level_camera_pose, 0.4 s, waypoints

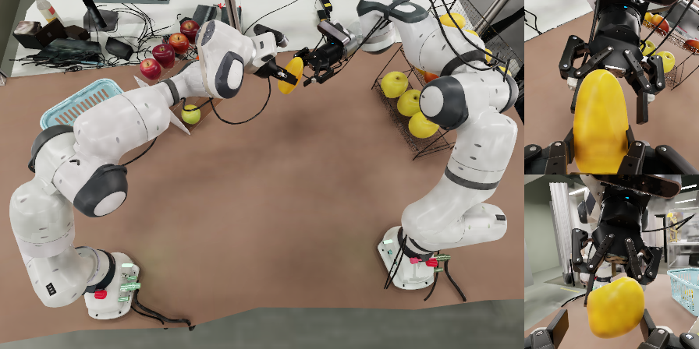R 100 787 694, -80 7 -60, -60 7 80, 79. L 73 782 683, 63 74 25, 63 -30 -71, 54. Camera 1158, -2 92 40, 100 2 0
R525697424420507440440507580079 L518695421563574525563470429054

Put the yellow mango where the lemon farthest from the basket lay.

R525698424420507441441508580078 L519695420563573525563470428013
